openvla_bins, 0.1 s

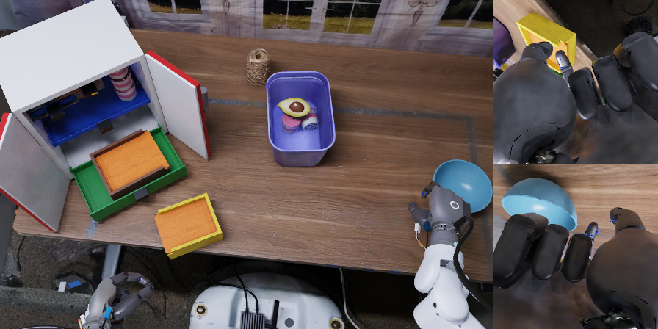R 429 89 1096, -3 7 100, -77 63 -7, 24, tips -54 -145 234, -50 -175 233, -22 -139 132, -6 -145 127, 10 -152 120. L -217 262 981, 72 -6 69, -69 -21 70, 7, tips -47 160 218, -47 173 218, -24 151 121, -4 154 117, 18 153 117. Camera 1118, 0 -45 -90

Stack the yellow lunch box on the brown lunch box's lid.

134 127 127 129 131 128 71 128 128 128 128 128 128 128 128 128 128 128 128 128 128 128 130 128 129 130 127 130 24 128 128 128 128 128 128 128 128 128 128 128 128 128 128 128
